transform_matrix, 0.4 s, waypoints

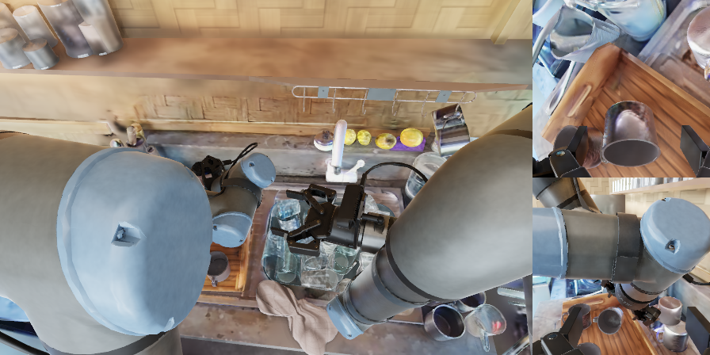R 393 39 286, 26 96 -15, 97 -26 0, 87. L 451 288 121, 0 67 -74, 62 -58 -53, 79. Camera 70 1 870, 57 10 -82, 11 -99 -5
right matrix: 0.038 0.966 0.255 0.393 0.146 -0.258 0.955 0.039 0.989 0.001 -0.150 0.286; gripper: 0.087
left matrix: 0.788 0.616 -0.004 0.451 0.457 -0.580 0.674 0.288 0.413 -0.533 -0.738 0.121; gripper: 0.079

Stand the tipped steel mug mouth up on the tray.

right matrix: 0.037 0.966 0.255 0.393 0.145 -0.258 0.955 0.039 0.989 0.002 -0.150 0.286; gripper: 0.088
left matrix: 0.787 0.617 -0.004 0.423 0.458 -0.579 0.674 0.314 0.414 -0.532 -0.738 0.060
